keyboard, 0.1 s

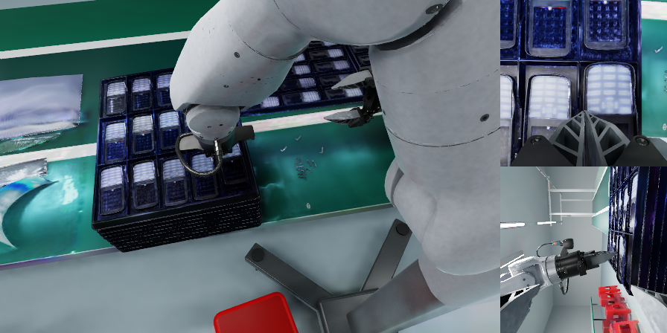R 166 488 481, -98 1 -19, 1 100 0, 82. L -69 569 403, -5 97 25, 98 0 21, 1. Camera 762, -1 83 56, 100 1 0

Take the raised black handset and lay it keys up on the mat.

L> d4 r2 w2 x1
